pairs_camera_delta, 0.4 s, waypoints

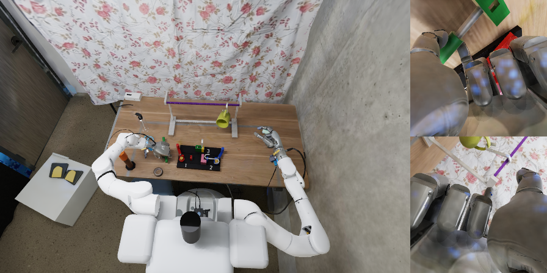R 304 -27 1262, -84 -26 47, -53 52 -66, 42, tips -66 -135 238, -61 -187 238, -29 -143 139, -8 -144 135, 11 -149 126. L -274 146 1522, -2 33 94, 96 -24 11, 14, tips -60 155 218, -61 181 220, -33 154 124, -12 156 120, 8 162 113. Camera 1420, 0 -51 -86

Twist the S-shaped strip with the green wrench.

R: position x=+0 y=+0 z=+0 grip=+2 thumb thumb_x=+0 thumb_y=+0 thumb_z=+0 index index_x=+0 index_y=+1 index_z=+0 ring ring_x=+0 ring_y=+0 ring_z=+0 | L: position x=+0 y=+9 z=+13 rotation rx=-0.1 ry=+0.0 rz=-0.1 grip=-14 thumb thumb_x=+0 thumb_y=+0 thumb_z=+0 index index_x=+0 index_y=+0 index_z=+0
